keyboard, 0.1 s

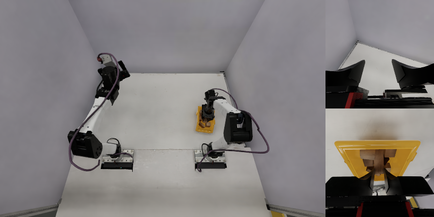R 316 914 417, 6 99 14, 99 -5 -13, 30. L -274 626 610, -18 19 96, 94 -24 23, 92. Camera 967, 0 87 49, 100 0 0

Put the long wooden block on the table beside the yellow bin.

R> a1 r3 s6 x11
